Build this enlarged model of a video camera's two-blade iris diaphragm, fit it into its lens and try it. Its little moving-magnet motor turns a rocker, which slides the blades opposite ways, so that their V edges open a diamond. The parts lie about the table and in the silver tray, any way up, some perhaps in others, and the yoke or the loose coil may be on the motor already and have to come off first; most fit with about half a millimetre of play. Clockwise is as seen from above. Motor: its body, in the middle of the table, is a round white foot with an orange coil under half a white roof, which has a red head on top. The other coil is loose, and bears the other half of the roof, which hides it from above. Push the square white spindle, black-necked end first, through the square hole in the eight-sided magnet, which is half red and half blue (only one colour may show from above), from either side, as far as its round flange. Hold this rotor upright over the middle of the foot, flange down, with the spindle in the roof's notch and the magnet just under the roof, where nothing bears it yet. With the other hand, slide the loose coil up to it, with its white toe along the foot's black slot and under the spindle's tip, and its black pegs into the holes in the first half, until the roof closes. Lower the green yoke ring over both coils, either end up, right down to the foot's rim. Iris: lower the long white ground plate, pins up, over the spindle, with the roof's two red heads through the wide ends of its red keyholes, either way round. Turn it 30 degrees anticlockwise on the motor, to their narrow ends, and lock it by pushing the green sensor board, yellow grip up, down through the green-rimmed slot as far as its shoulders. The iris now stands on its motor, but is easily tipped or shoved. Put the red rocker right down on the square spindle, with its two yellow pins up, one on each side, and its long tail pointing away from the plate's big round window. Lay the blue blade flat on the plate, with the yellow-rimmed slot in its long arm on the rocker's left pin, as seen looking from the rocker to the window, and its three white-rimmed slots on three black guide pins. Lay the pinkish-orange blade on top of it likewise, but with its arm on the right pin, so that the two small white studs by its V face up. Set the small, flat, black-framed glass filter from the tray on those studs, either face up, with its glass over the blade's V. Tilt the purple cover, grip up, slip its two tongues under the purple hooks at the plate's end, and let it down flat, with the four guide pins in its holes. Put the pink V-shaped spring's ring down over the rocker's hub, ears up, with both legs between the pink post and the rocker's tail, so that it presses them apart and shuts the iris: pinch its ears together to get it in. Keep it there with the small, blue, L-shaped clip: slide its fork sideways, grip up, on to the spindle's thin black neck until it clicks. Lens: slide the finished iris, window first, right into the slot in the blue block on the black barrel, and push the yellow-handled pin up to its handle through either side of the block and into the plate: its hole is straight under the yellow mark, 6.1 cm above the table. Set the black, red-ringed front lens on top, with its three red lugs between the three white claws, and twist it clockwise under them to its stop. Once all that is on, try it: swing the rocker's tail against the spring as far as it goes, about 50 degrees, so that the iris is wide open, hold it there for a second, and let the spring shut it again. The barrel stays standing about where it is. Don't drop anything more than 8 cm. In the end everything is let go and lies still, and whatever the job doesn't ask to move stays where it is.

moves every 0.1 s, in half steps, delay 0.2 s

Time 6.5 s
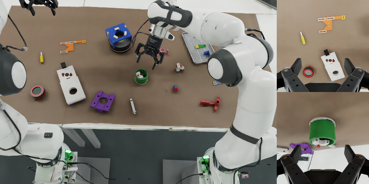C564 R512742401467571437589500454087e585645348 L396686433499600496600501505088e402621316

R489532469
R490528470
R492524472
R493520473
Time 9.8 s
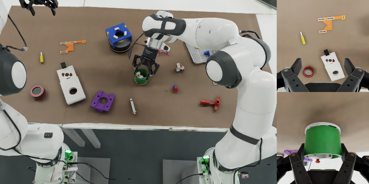C564 R508753392467571437589500454070e583644346 L396686433499600496600501505088e402621316

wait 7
R500484500
R500468500
R500452500
R500436500
R501424499
R501418496
R501416496
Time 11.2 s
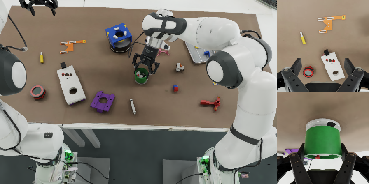C564 R508750393467571438589501454070e584643345 L396686433499600496600501505088e402621316

R503418497494502497490
R511418486494504497490
R521416476494504497490
R541438456494504497490
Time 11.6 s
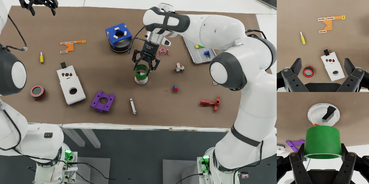C564 R507741392467572438590503456070e585639342 L396686433499600496600501505088e402621316

R558460437494504494490
R567480425494504494490
R568500421494504497490
R565514424
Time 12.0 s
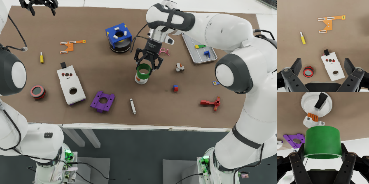C564 R511735388468571438590501455070e587635337 L396686433499600496600501505088e402621316

R560524429
R543514449
R531514463
R523512475
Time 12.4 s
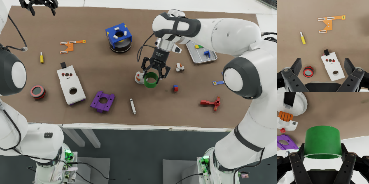C564 R520740378468570436589499455070e590630331 L396686433499600496600501505088e402621316

R518514479
R516514482
R513504487
R509500492
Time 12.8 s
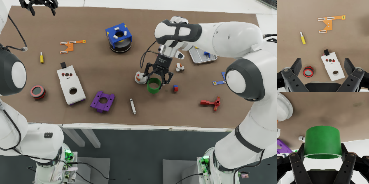C564 R524745373468571437589499455070e591629329 L396686433499600496600501505088e402621316

R506498497
R504498499
R501500499
R501502499
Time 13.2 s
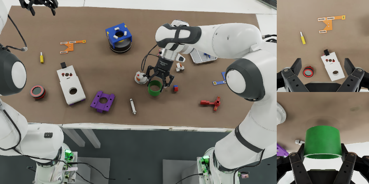C564 R525748372468571437589499454070e591629329 L396686433499600496600501505088e402621316

R501504499
hold
R499496501
R496492504
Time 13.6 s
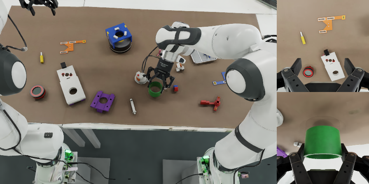C564 R526750371468571437589499454070e591629329 L396686433499600496600501505088e402621316

R496490504
R497490506
R497490506
R497492503
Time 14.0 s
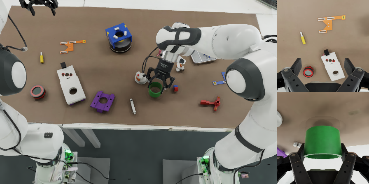C564 R526750371468571437589500454070e591629329 L396686433499600496600501505088e402621316

R496492501
R496492499
R496494499
R499496499
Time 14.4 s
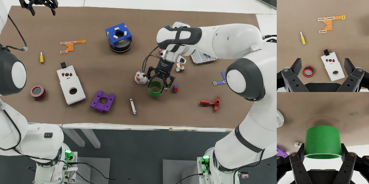C564 R526750372467571438589500454070e591629329 L396686433499600496600501505088e402621316

hold
hold
hold
hold
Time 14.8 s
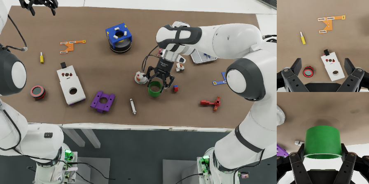C564 R525749372467570437589500454070e591629329 L396686433499600496600501505088e402621316

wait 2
R500510500
R500516500
R500522500
R500528500
R500526500
R500528503
R499530504
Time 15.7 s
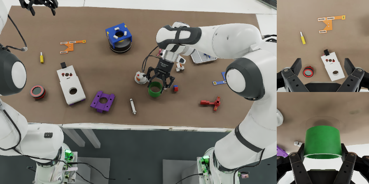C564 R526750371467570436589500454070e591629330 L396686433499600496600501505088e402621316

R499528507
R497524506
R497520506
R497516506
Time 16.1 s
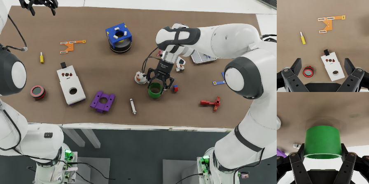C564 R526752371467569436589499454070e591630331 L396686433499600496600501505088e402621316

R497514506
R497514506
R499512504
R499510501
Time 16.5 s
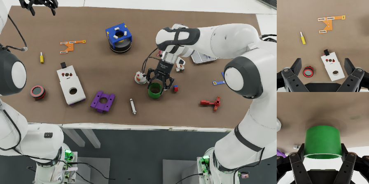C564 R525753371467570436589499454070e591630331 L396686433499600496600501505088e402621316

R500506500
hold
hold
R501500499501500499514
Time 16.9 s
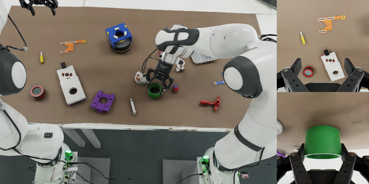C564 R525754372467570437589500454070e590630332 L396686433499600496600501505088e402621316

R501500499501500499510
R501500499501500499510
R501500499501500499505
hold
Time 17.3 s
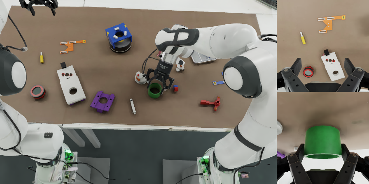C564 R525754372467570437589500454077e590630332 L396686433499600496600501505088e402621316

hold
hold
R504498499
R504498499
R504498499
R504498499
R504498499
R504498499
R504498499
R504498499
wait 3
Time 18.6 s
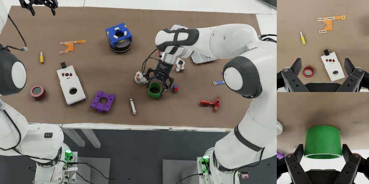C564 R525754372467571437589500454079e590630332 L396686433499600496600501505088e402621316

hold
hold
hold
hold
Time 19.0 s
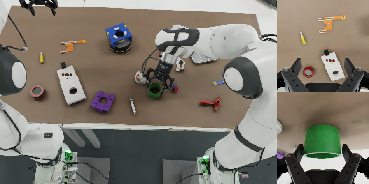C564 R525754371467571437589500454079e590630331 L396686433499600496600501505088e402621316

R503496506
R504490510
R511474523
R517460537
R520446545
R522438551
R521438552500502494500
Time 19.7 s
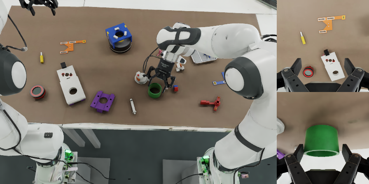C564 R527752374467572439589500454079e591629330 L396686433499600496600501505088e402621316

R520442554506506489500
R498448549514512477500
R480450545521518470500
R457458537527522468500
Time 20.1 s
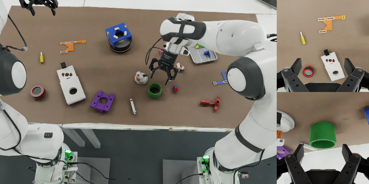C564 R530744382469575442587498451079e592628328 L396686433499600496600501505088e402621316

R441466531531522466500
R432474522533524468500
R432482520533524468500
R433490518534526469500
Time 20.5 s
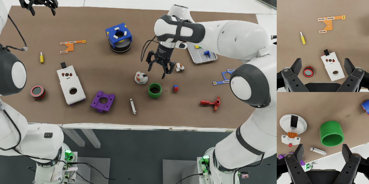C564 R525738388477587457580492441079e591625322 L396686433499600496600501505088e402621316

R439494518534526472500
R456498513524520482500
R463504511521518485500
R472508514520518486500
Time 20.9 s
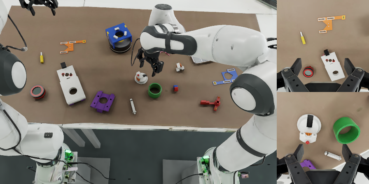C564 R514735390487596476571492430079e589624317 L396686433499600496600501505088e402621316

R473510515520518486500
R475510508514514489500
R480516506513512490500
R487522507511510492500
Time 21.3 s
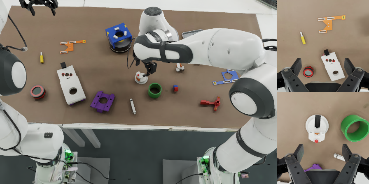C564 R509735392493599488564495423079e587624316 L396686433499600496600501505088e402621316

R490528507511510492500
R490532507511510492500
R490532507510510493500
R489532506510510493500
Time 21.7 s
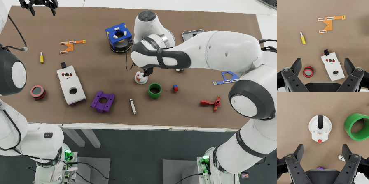C564 R507736392496600495560498420079e586624315 L396686433499600496600501505088e402621316

R490526507506508494500
R493522507501504496500
R494520508
R496520510
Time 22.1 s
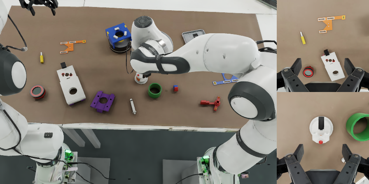C564 R507738392499600500556501417079e585624315 L396686433499600496600501505088e402621316

R496520510
R496520510
R494516511
R493510510
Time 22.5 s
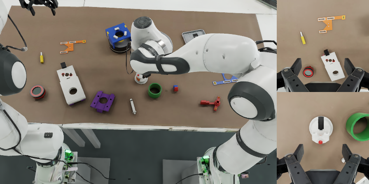C564 R507738392500600500556501417079e585624315 L396686433499600496600501505088e402621316

R493504510
R494498508
R496494504
R500494500
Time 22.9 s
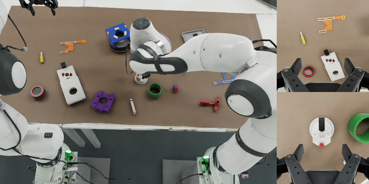C564 R506741393500600500556500417079e584625317 L396686433499600496600501505088e402621316

R501496496
R504498496
R504498496
R504498496
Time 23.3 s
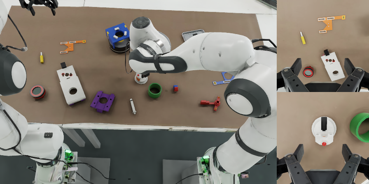C564 R505740394500600500556501417079e584625317 L396686433499600496600501505088e402621316

R504498496
R504498496
R503498497
hold
hold
